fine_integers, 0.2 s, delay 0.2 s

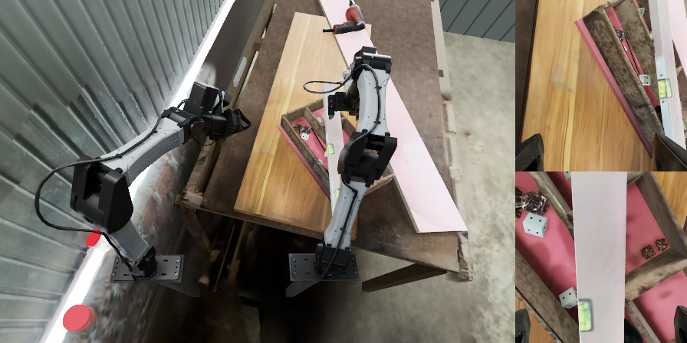R 452 -356 225, 17 -2 -98, -8 -100 1, 87. L 388 -10 245, 41 -63 -66, -13 -76 64, 67. Camera -145 -45 922, 48 -2 -87, -1 -100 2
45193,-35567,22529,31124,-1191,2744,8749,38762,-986,24513,23636,363,5719,6713

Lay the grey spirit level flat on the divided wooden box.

45524,-35609,21055,31225,-1198,2166,8780,38782,-980,24531,23642,369,5737,6768
